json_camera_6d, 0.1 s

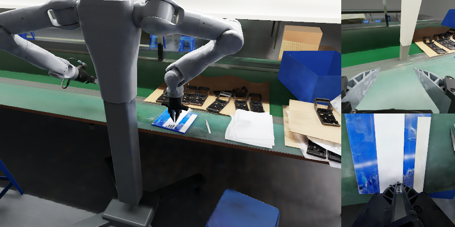R 22 36 1294, 1 86 50, 90 21 -38, 8. L -451 -185 1465, 43 16 89, 85 26 -46, 83. Camera 723, 0 -86 -50
{"right": {"position": [0.022, 0.036, 1.294], "rotation": [0.440, -0.455, 0.774, 0.898, 0.214, -0.385], "gripper": 0.008}, "left": {"position": [-0.451, -0.185, 1.465], "rotation": [0.306, -0.952, 0.022, 0.850, 0.263, -0.456], "gripper": 0.083}}

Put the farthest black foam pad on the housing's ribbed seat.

{"right": {"position": [0.023, 0.033, 1.294], "rotation": [0.444, -0.458, 0.770, 0.896, 0.218, -0.387], "gripper": 0.005}, "left": {"position": [-0.451, -0.185, 1.465], "rotation": [0.306, -0.952, 0.022, 0.850, 0.263, -0.456], "gripper": 0.083}}
